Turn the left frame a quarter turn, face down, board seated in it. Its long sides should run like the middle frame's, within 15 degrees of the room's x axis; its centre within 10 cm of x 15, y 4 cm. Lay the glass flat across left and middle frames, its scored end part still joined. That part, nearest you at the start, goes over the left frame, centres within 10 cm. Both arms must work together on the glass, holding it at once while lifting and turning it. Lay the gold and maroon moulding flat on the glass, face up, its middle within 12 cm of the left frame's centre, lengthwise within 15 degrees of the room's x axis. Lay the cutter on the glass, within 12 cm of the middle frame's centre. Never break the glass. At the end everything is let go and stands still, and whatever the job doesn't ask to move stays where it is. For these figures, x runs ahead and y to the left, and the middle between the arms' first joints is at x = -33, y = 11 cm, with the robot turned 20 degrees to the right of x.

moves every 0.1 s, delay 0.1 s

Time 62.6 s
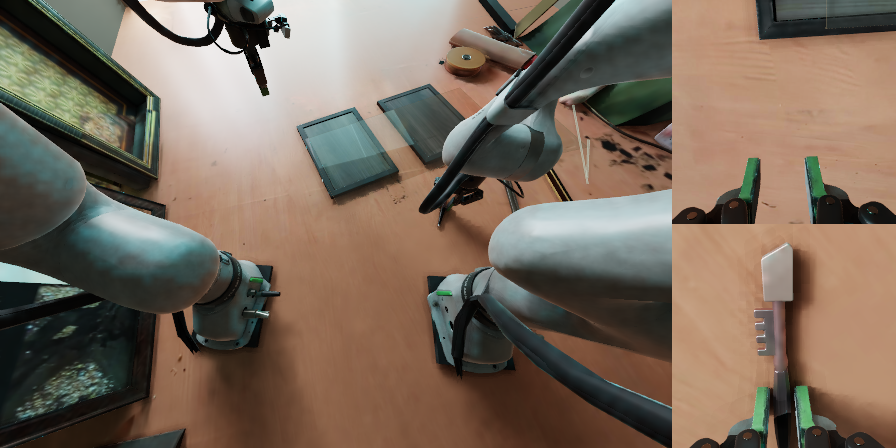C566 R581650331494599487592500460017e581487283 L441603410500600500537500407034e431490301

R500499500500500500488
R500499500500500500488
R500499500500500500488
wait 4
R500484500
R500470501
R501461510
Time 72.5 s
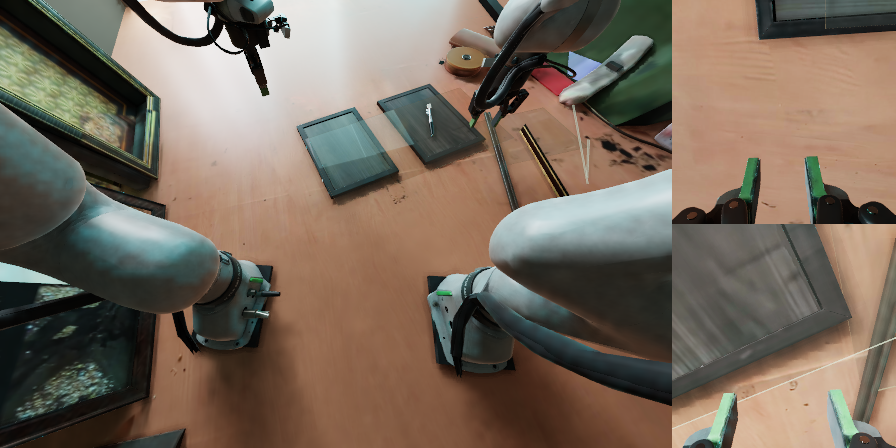C566 R617628392501599487600499496064e597498302 L441603410500600500537500407034e431490301

R522492476505499501500
R526493473505499501500
R520493480505499501500
R521493479505500501500
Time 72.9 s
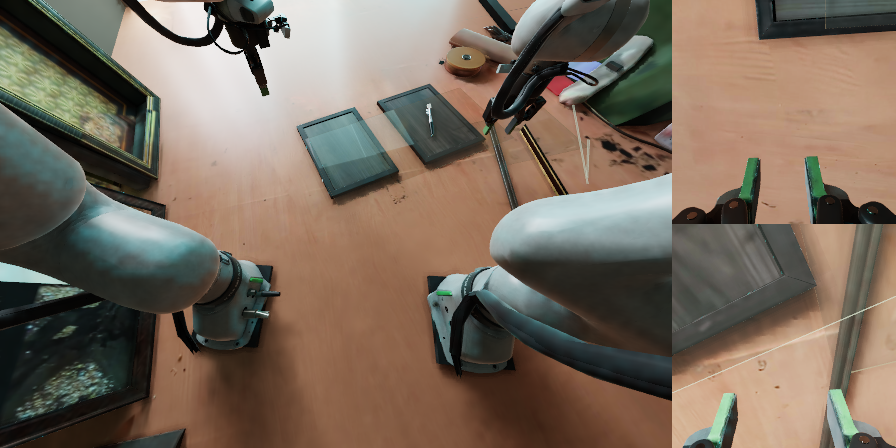C566 R625628383500599488600499497064e598495297 L441603410500600500537500407034e431490301

R523493478505499501500
R527493474506499501500
R521493481506500501500
R522493480506500500500
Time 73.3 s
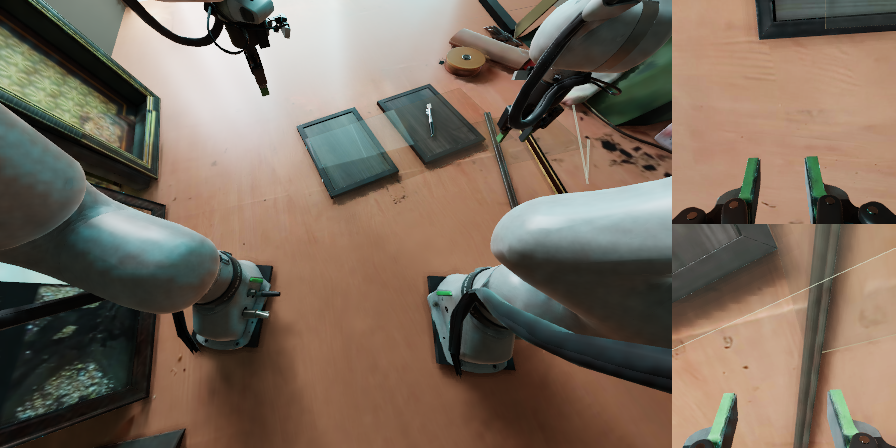C566 R633628375500599489600500498064e598493292 L441603410500600500537500407034e431490301

R523494478505499500500
R527495475505499500500
R521494482505499500500
R522495481506499500500
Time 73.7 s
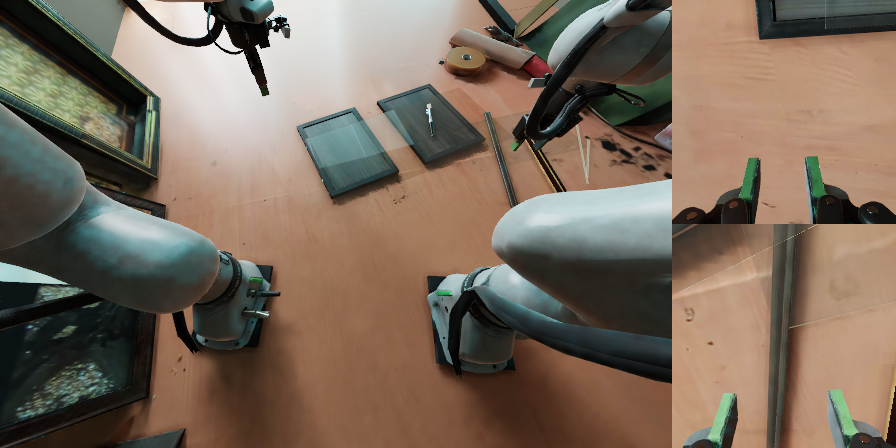C566 R641628367500600490600500500064e598491289 L441603410500600500537500407034e431490301

R524495480506499500500
R528495476506499500500
R522495482505500500500
R524495482505500500500
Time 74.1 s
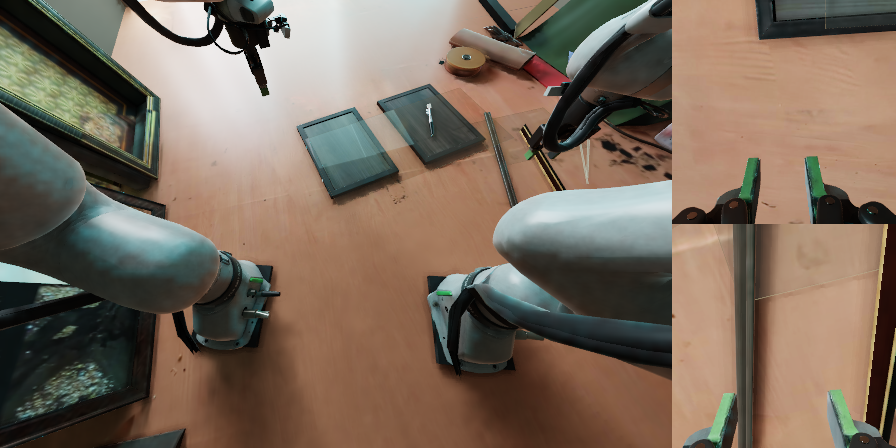C566 R649629359499600492600501501064e599491286 L441603410500600500537500407034e431490301

R525496481506499499500
R530497478506499499500
R523496483505499499500
R525496482505499499500
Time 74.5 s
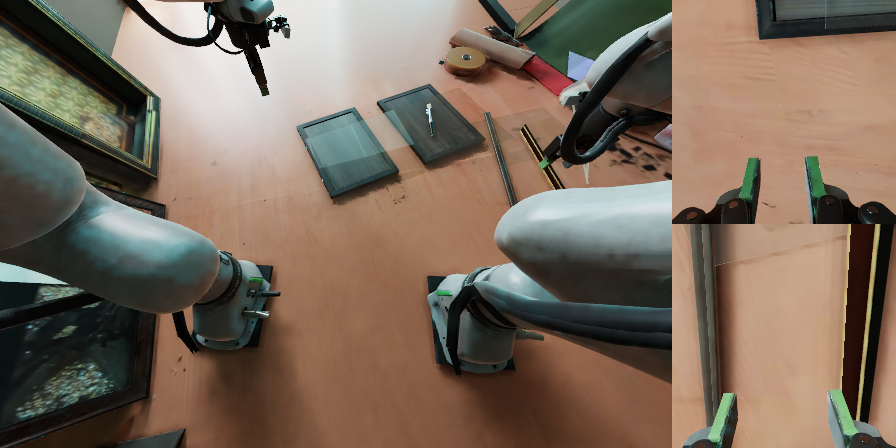C566 R657630350499600493600501503064e600490283 L441603410500600500537500407034e431490301

R526496482506499499500
R529497480506499499500
R524497484505500499500
R522497486505500499500
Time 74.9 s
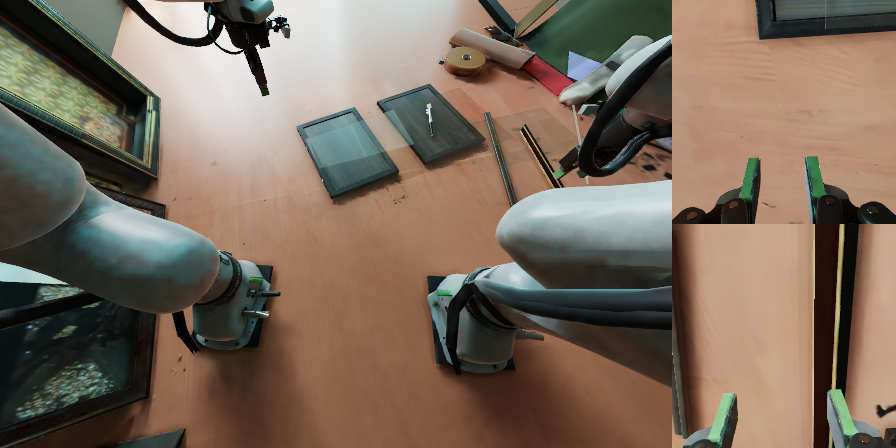C566 R665631343499600495600501504064e602490281 L441603410500600500537500407034e431490301

R519497490505500499500
R518497493505500499500
R516497494505500499500
R514497497504500498500
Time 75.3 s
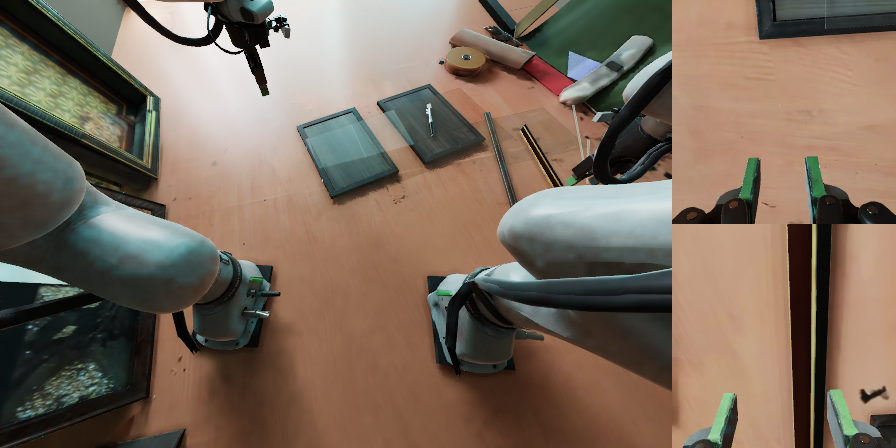C566 R670631337499600496600502505064e603490280 L441603410500600500537500407034e431490301

R513498499504500498500
R511498500504500498500
R511498500504500499500
R512499500504500499500
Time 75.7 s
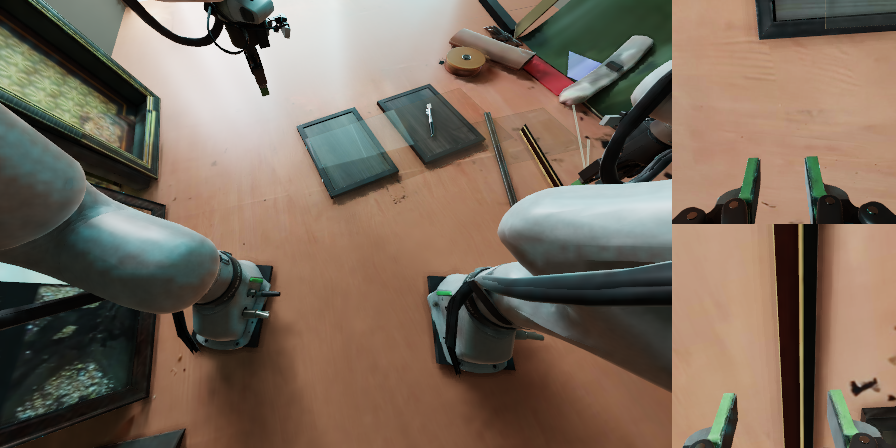C566 R673631334499600496600501506064e604490279 L441603410500600500537500407034e431490301

R512499500504500499500
R510499503504501499500
R508499505504501499500
R507499507504501498500
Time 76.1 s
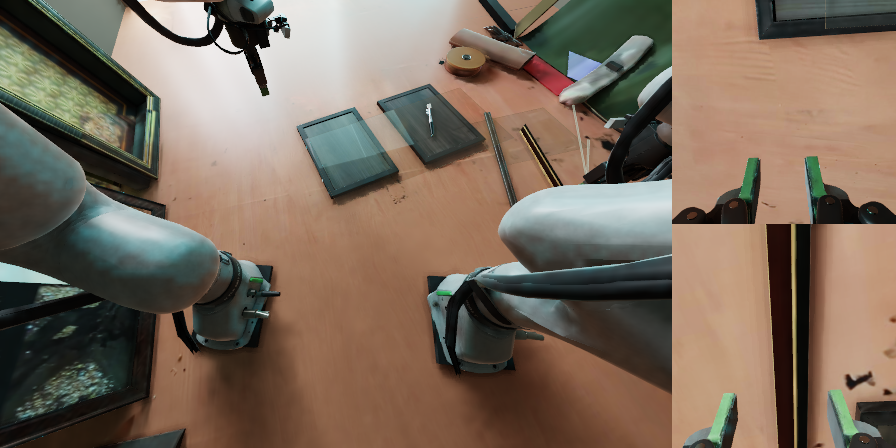C566 R674631332499600497600502506064e604490279 L441603410500600500537500407034e431490301

R506499508503501498500
R506499508503501498500
R506499508503501499500
R504499507503501499500
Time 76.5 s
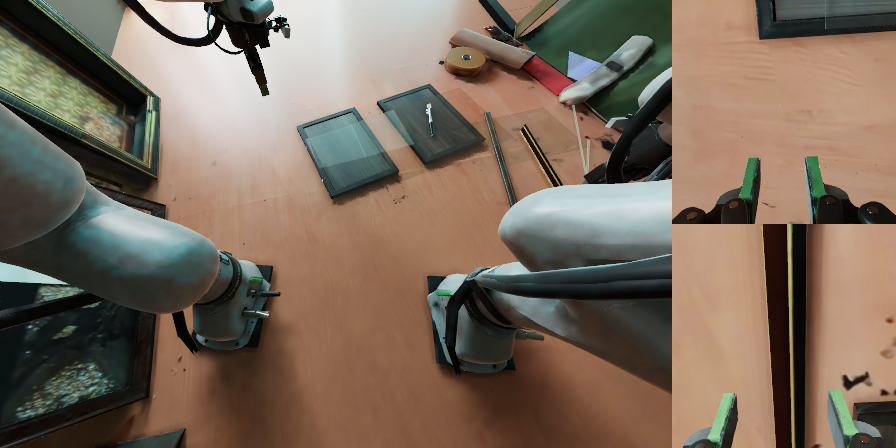C566 R675631332499600498600501506064e604490279 L441603410500600500537500407034e431490301

R503500505
R502500503
R501500502
hold
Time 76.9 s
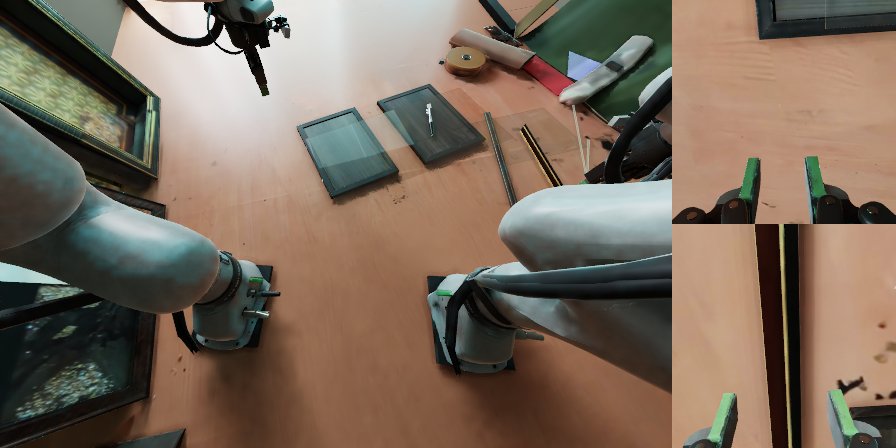C566 R676631334500600500600500505064e604490279 L441603410500600500537500407034e431490301

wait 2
R501515501500500500494
R501527501500500500494
R501529500
R500531499
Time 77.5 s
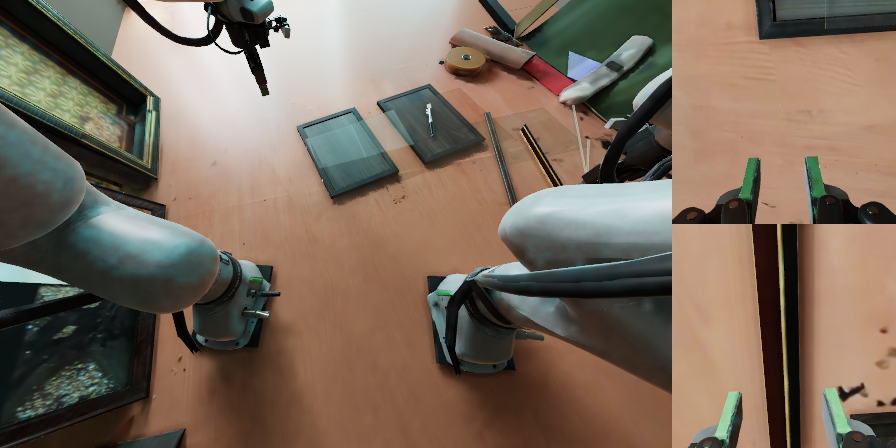C566 R676634334500600501600499505057e606491280 L441603410500600500537500407034e431490301

R501527499
R502523500
R503519500
R503516500
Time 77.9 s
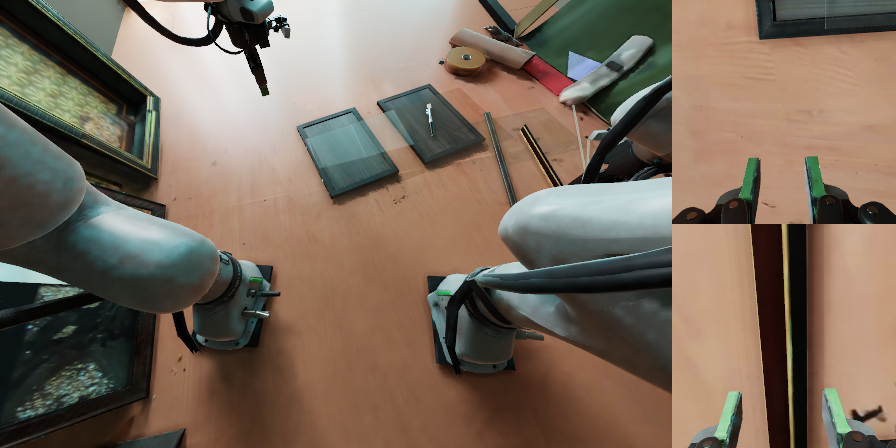C566 R675643334500600501600500505058e611494284 L441603410500600500537500407034e431490301

R503513500
R503511500
R503510500
R503510500
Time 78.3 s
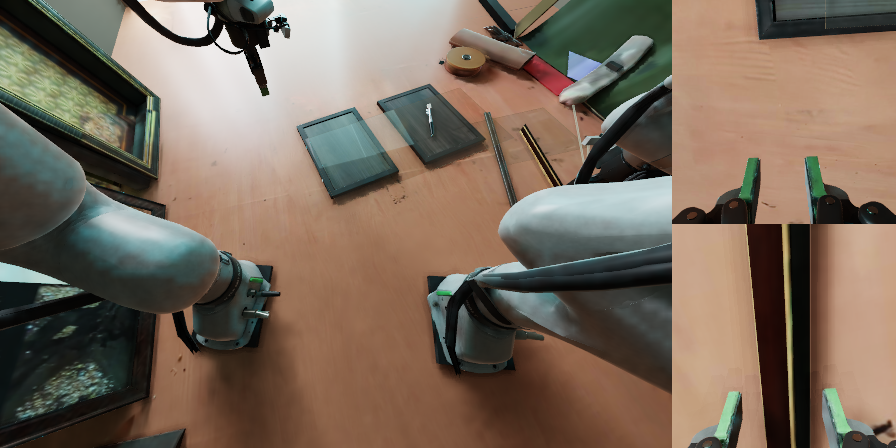C566 R675647334500600501600500505058e614496285 L441603410500600500537500407034e431490301

R503508500
R503507500
R503504500
R503502500
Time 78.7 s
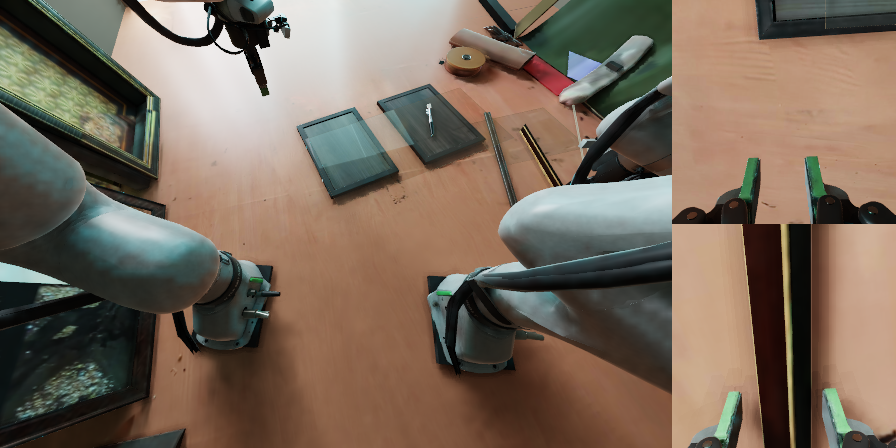C566 R676649334500600501600500505058e616498286 L441603410500600500537500407034e431490301

R502501499
R502500499
hold
hold
hold
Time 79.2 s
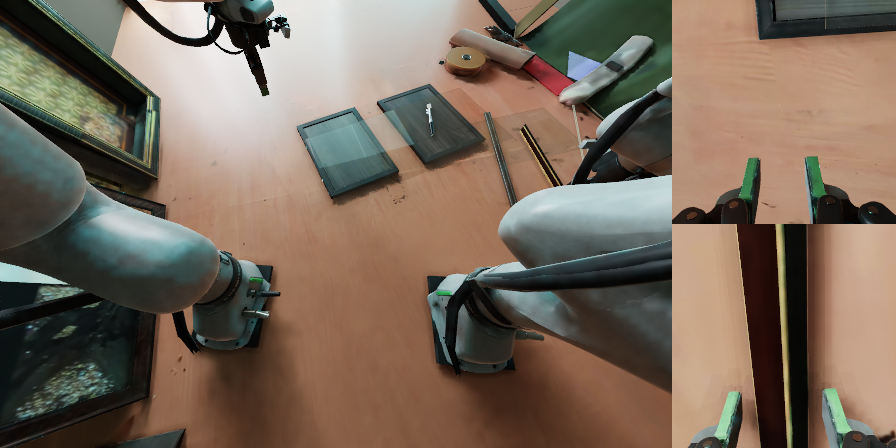C566 R676650334500600501600500505058e616498287 L441603410500600500537500407034e431490301

hold
hold
R500500500500501500460
R500500500500501500460
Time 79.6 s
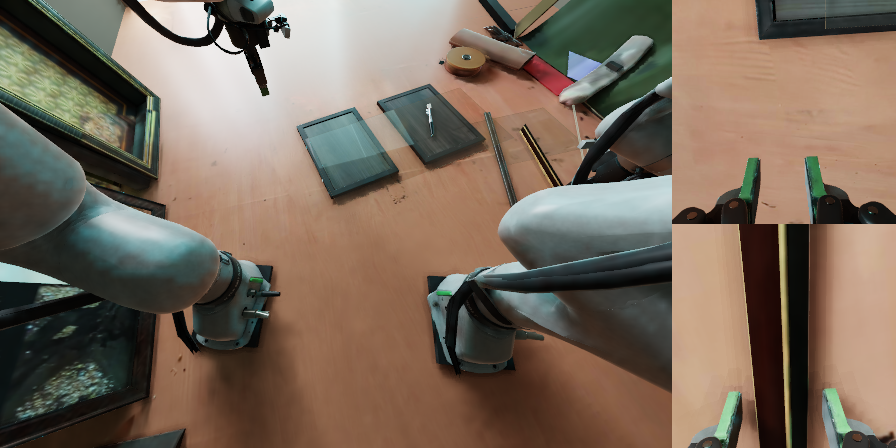C566 R676650334500600500600500506056e616498287 L441603410500600500537500407034e431490301

R500500500500501500460
R500500500500501500460
R500500500500501500465
R500500500500501500465
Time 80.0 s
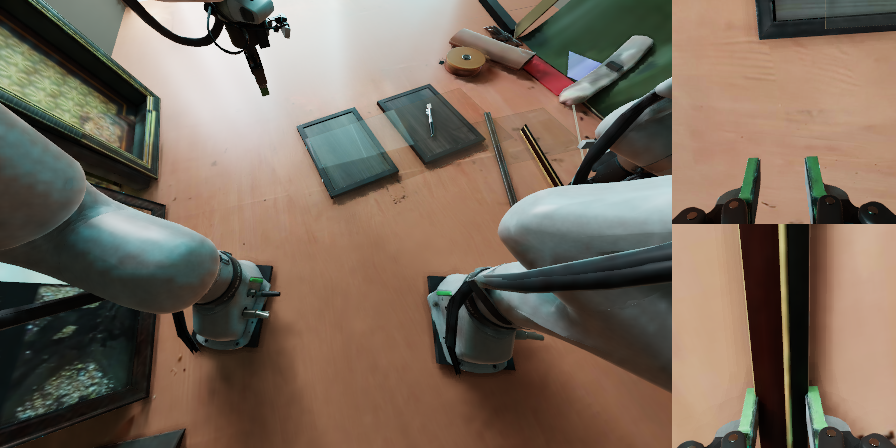C566 R676650334500600500600500506035e616498287 L441603410500600500537500407034e431490301

R500500500500501500465
hold
hold
hold
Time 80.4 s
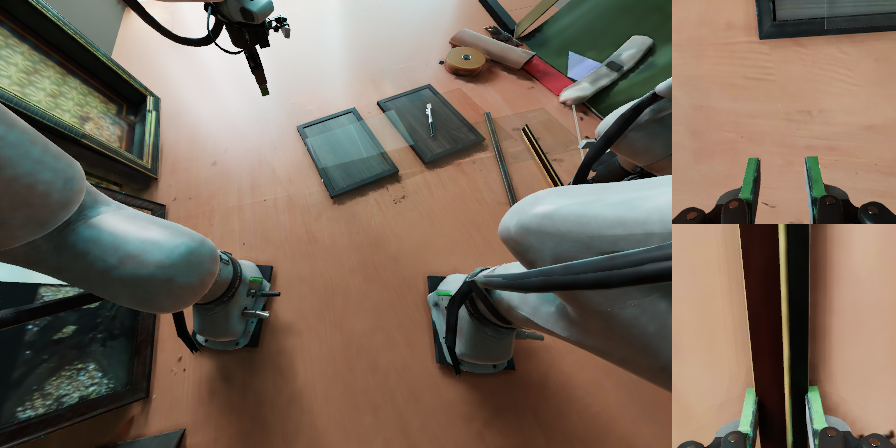C566 R676650334500600500600500505035e616498287 L441603410500600500537500407034e431490301

hold
R500487500
R500475500
R499460500
R497448498
R495440497
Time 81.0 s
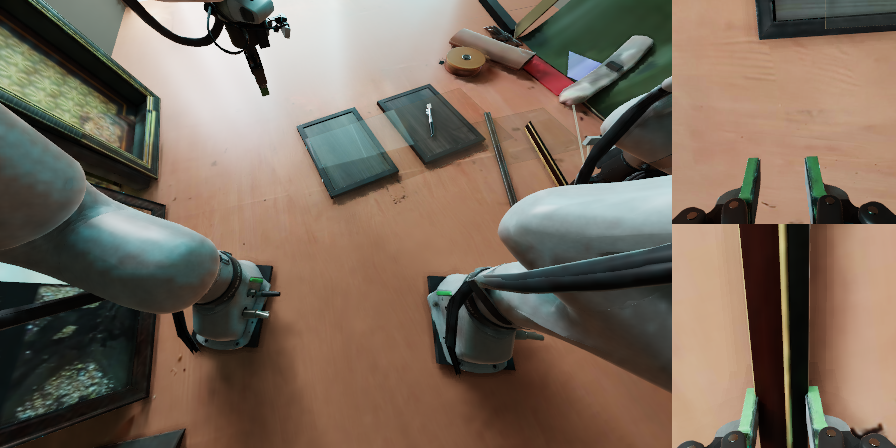C566 R678646335501600501600499505035e614496285 L441603410500600500537500407034e431490301

R493437497
R492453496
R491469496
R490484496
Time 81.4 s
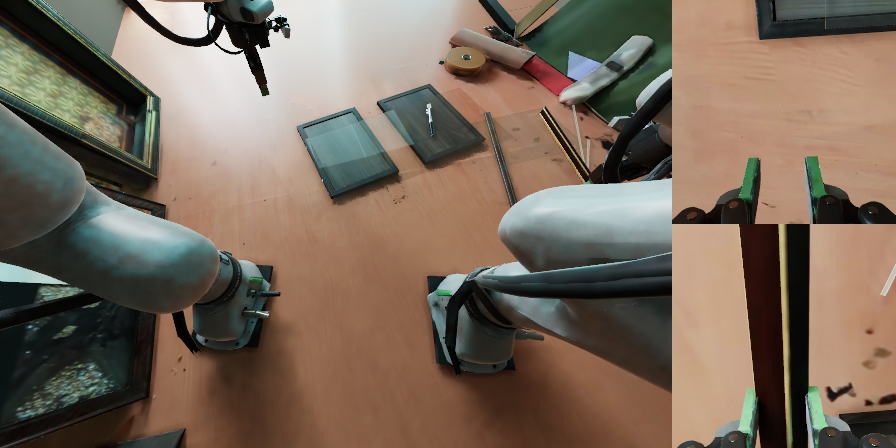C566 R679631335502600500600498504035e606491280 L441603410500600500537500407034e431490301

R489493496
R489495496
R489494497
R491494498
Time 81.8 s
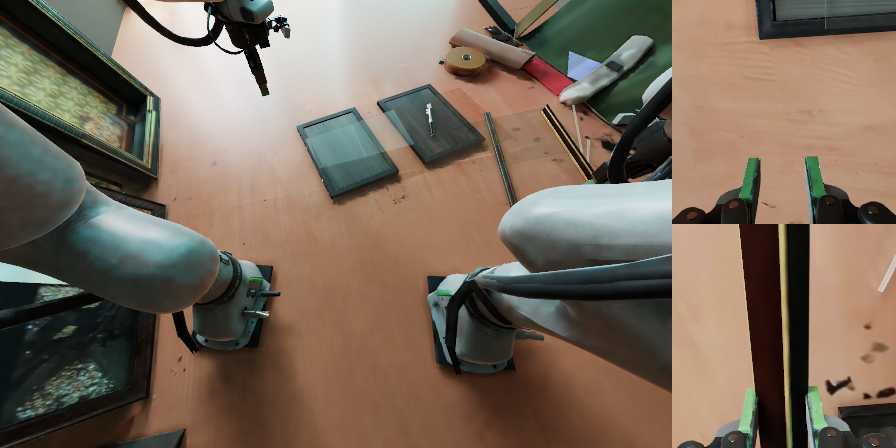C566 R678630334501600500600499504035e605490279 L441603410500600500537500407034e431490301

R493494499
R496495499
R498497499
hold
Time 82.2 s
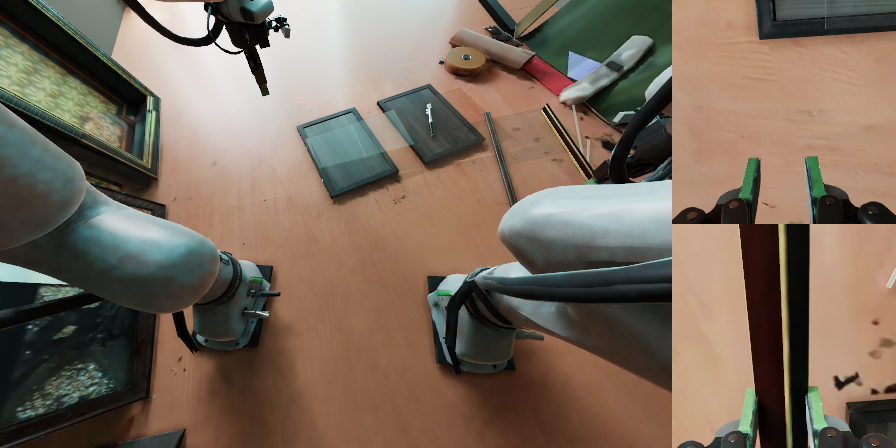C566 R676629334500600500600500504035e603490278 L441603410500600500537500407034e431490301

hold
hold
hold
hold
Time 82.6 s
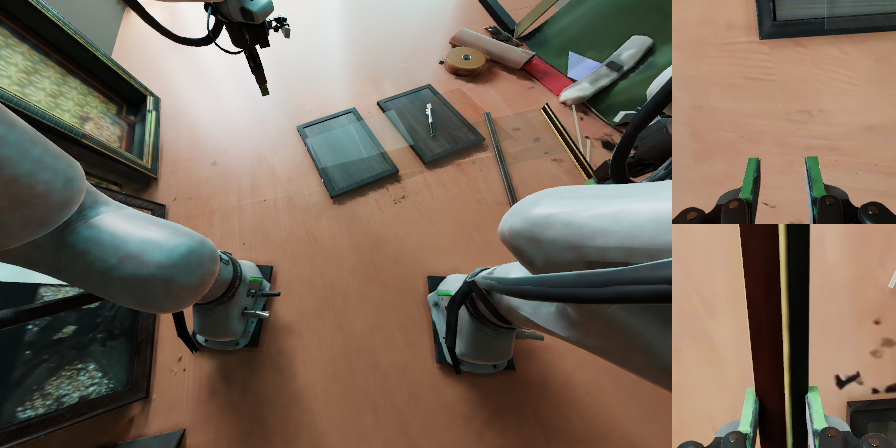C566 R676628334500600500600500505035e603489278 L441603410500600500537500407034e431490301

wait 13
R501500502
R501500502
hold
hold
hold
hold
hold
R489499510500499500490
R478499520
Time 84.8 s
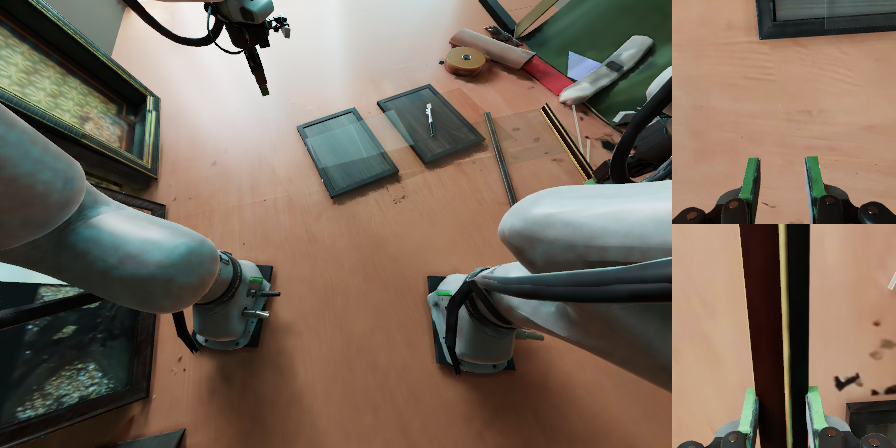C566 R676629334500600500600500505035e603490278 L441603410500600500537500407034e431490301

R468498528
R471498523499500500490
R468497523
R466497522499500500490
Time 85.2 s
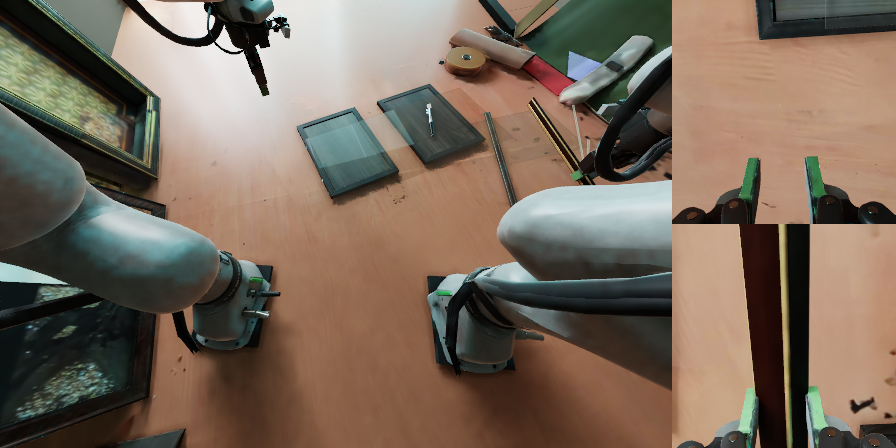C566 R669628342500600501600500508035e602490280 L441603410500600500537500407034e431490301

R462496524
R468496517
R466496516
R464496516499501499490
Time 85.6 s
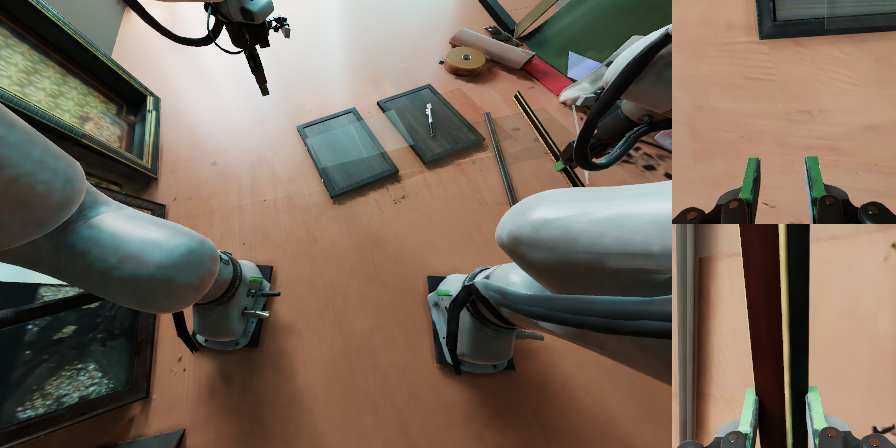C566 R661628351499600501600501509035e600490282 L441603410500600500537500407034e431490301

R460496519
R467495513
R466495513499500499490
R464495513
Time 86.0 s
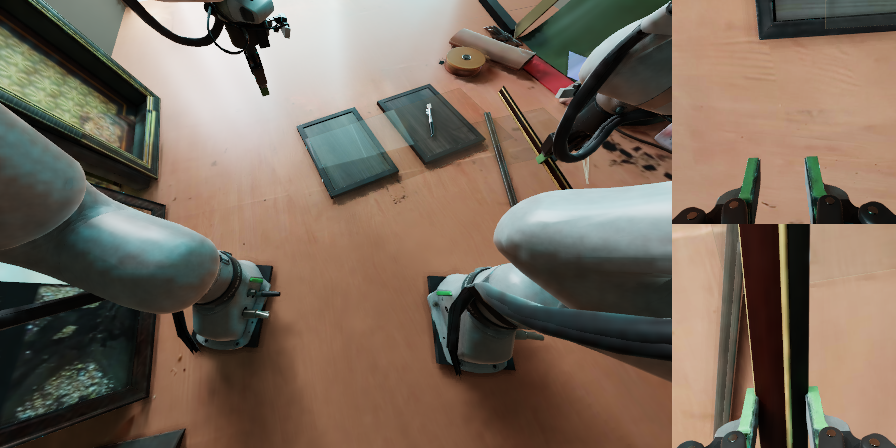C566 R651629358499600501599501510035e598490283 L441603410500600500537500407034e431490301

R460495516499500498490
R467495511
R465495511
R464495511499500498490
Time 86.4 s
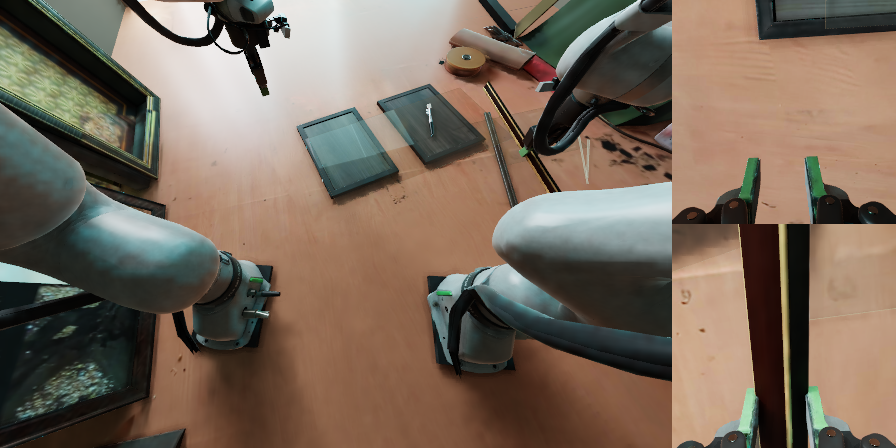C566 R641629365498600501599502512035e596490285 L441603410500600500537500407034e431490301

R460495513
R469496509
R467496509498500498490
R466496510498500497490
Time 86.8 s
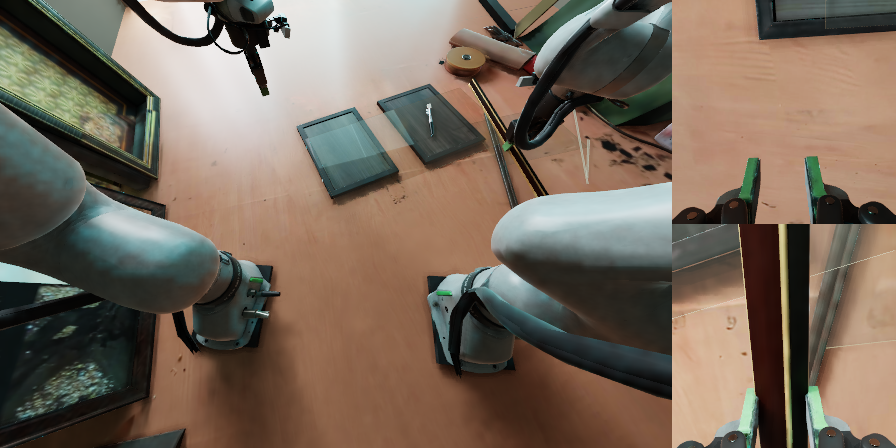C566 R631628371498600501599502513035e594490286 L441603410500600500537500407034e431490301

R461496513498500497490
R469496509
R468496510499500498490
R467497510
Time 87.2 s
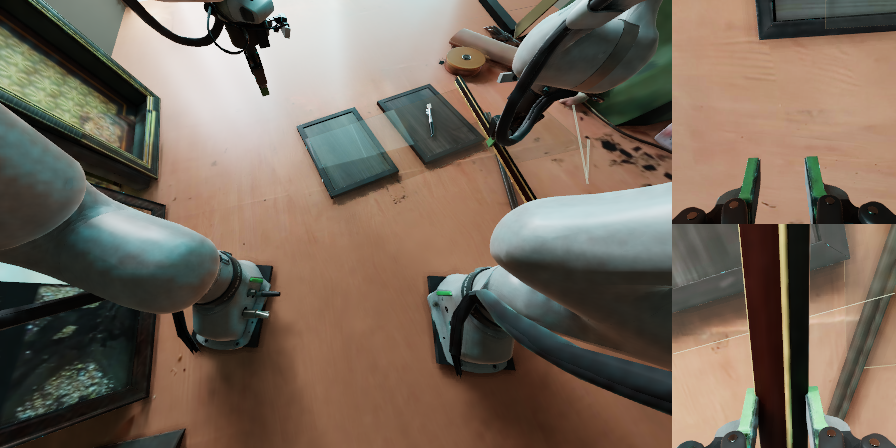C566 R620628375498600501599502515035e591489287 L441603410500600500537500407034e431490301

R463497513499500498490
R470498510
R468498510498499498490
R466499511498499497490
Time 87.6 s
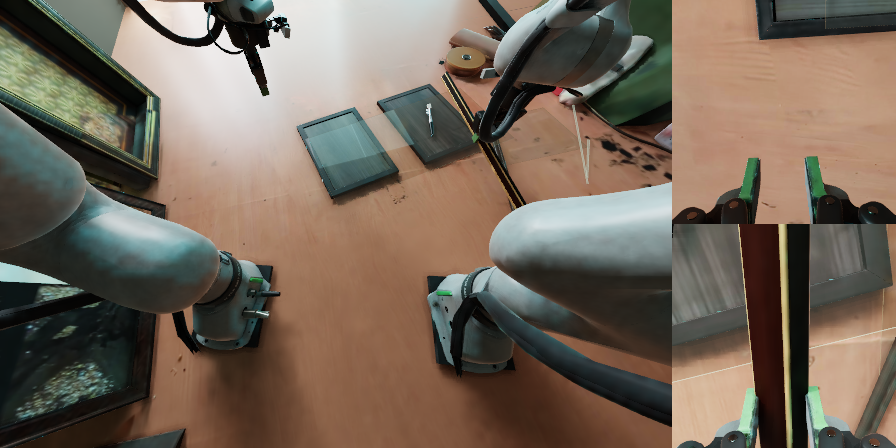C566 R609627379498600502599502516035e589490288 L441603410500600500537500407034e431490301

R461500512498499497490
R469500509498500498490
R467500508
R466500508498500498490
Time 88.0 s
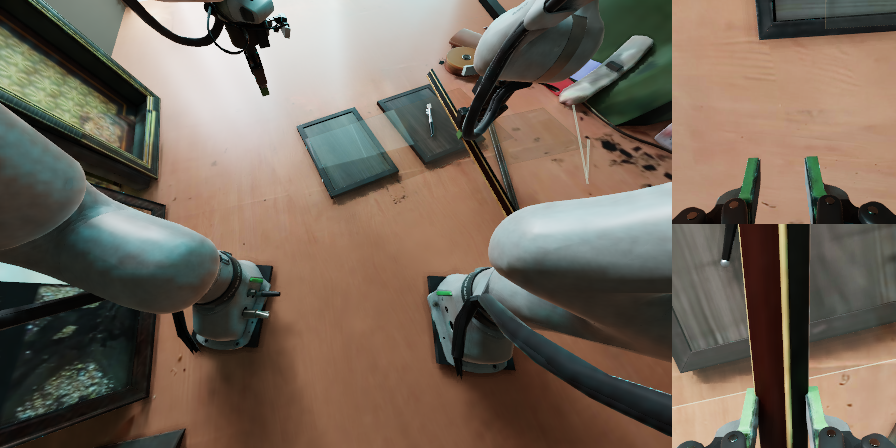C566 R598627384498600502598501518035e587490290 L441603410500600500537500407034e431490301

R460500509498500498490
R468500506498500498490
R467501505497500497490
R465501505497500497490
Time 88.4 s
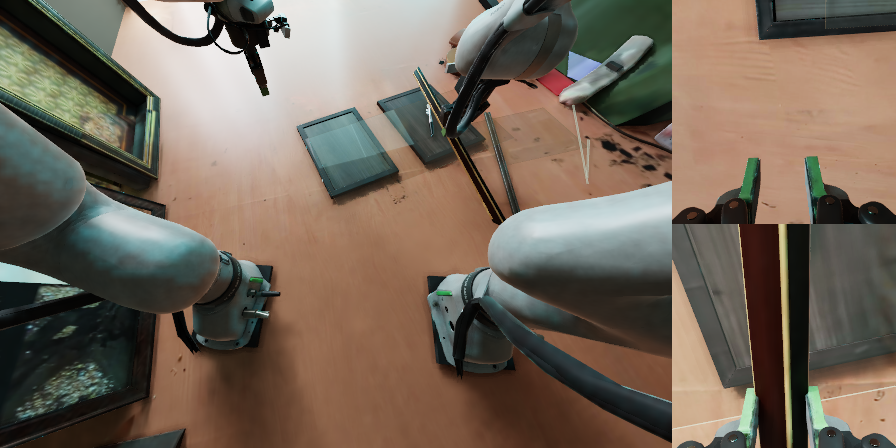C566 R587627387498600502598502519035e585491292 L441603410500600500537500407034e431490301

R460501507498500497490
R468500505498500498490
R467500504498500497490
R466500503498500497490
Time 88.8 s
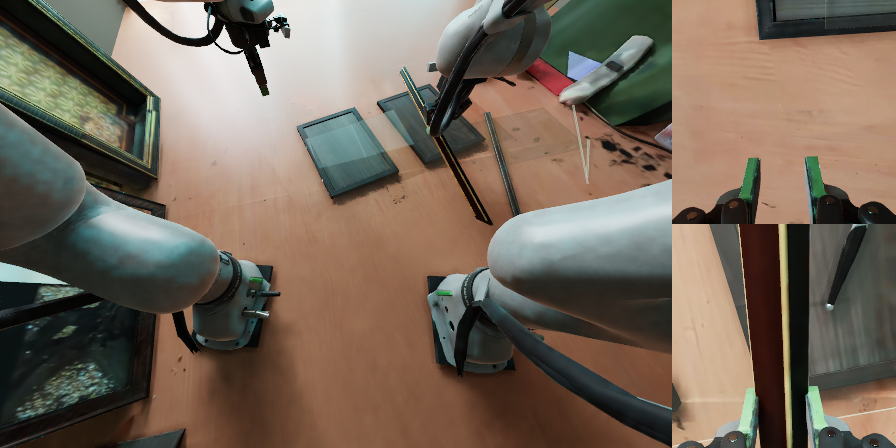C566 R575627389498600501598502521035e583491294 L441603410500600500537500407034e431490301

R460500504498500497490
R468501502498500497490
R467501502498500497490
R465501502499500497490
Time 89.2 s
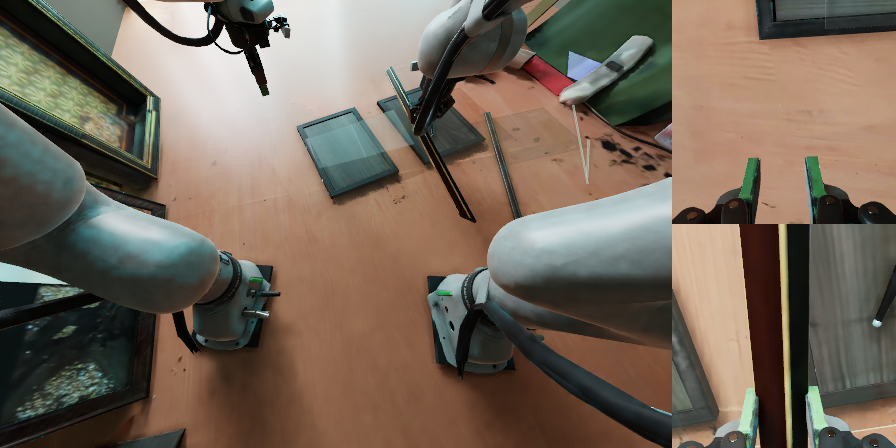C566 R563627391498600501598502522035e581492296 L441603410500600500537500407034e431490301

R460501502499500497490
R469501500499500497490
R467501499498500497490
R465501499498500497490
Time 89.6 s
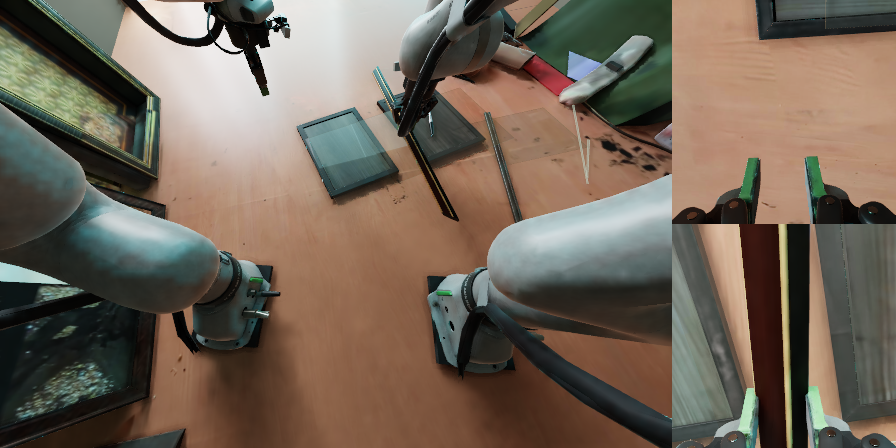C566 R552627392497600501597502523035e579493298 L441603410500600500537500407034e431490301

R460502500499500497490
R469502500499500497490
R467504498499500496490
R466506498499500496490
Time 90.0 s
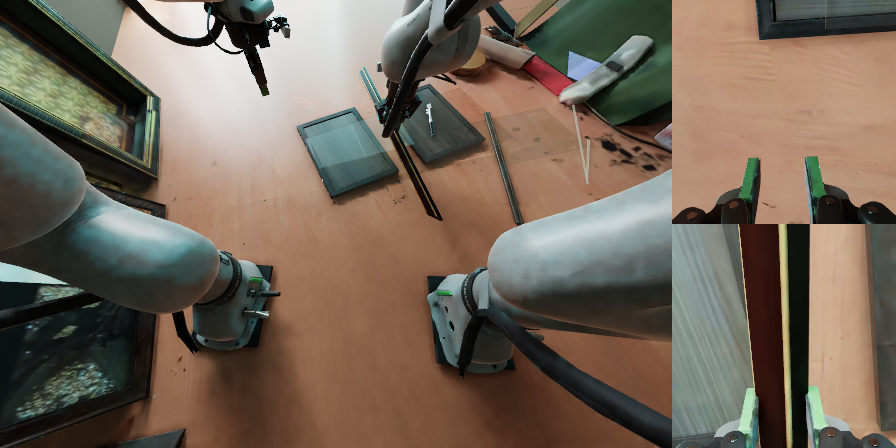C566 R540628392497600501597503525035e576495301 L441603410500600500537500407034e431490301

R460507497499500496490
R469506497499500497490
R468508497499500497490
R467510497499500496490
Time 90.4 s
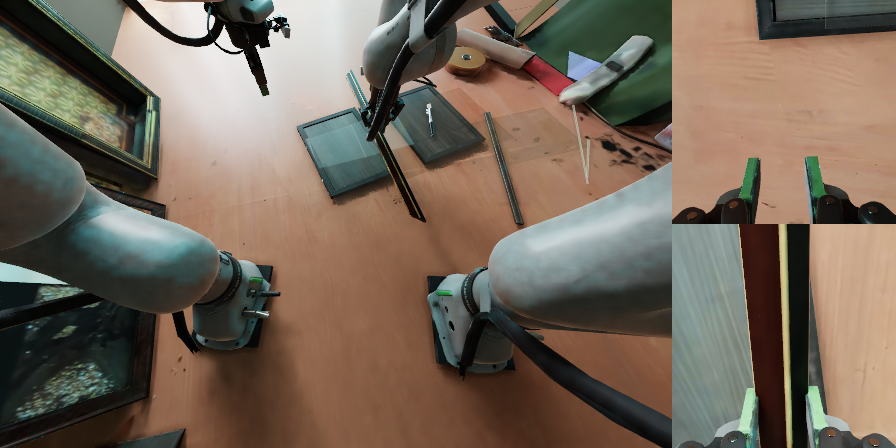C566 R528629391497600501597503526035e573497304 L441603410500600500537500407034e431490301

R462512496499500496490
R470510496499500496490
R470513497499500496490
R473515498500500496490
